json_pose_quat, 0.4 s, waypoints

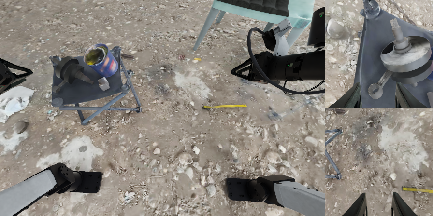R 337 -222 277, 53 47 -70, 21 -88 -43, 26. L 299 450 275, 71 -4 -71, 37 -82 43, 36. Camera 54 5 573, 45 2 -90, 4 -100 0
{"right": {"position": [0.337, -0.222, 0.277], "rotation": [0.246, -0.922, -0.035, -0.298], "gripper": 0.026}, "left": {"position": [0.299, 0.450, 0.275], "rotation": [0.133, 0.885, 0.265, 0.360], "gripper": 0.036}}

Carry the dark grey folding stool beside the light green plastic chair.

{"right": {"position": [0.374, -0.083, 0.239], "rotation": [0.487, -0.856, -0.003, -0.173]}, "left": {"position": [0.317, 0.486, 0.249], "rotation": [0.307, 0.759, 0.377, 0.434]}}
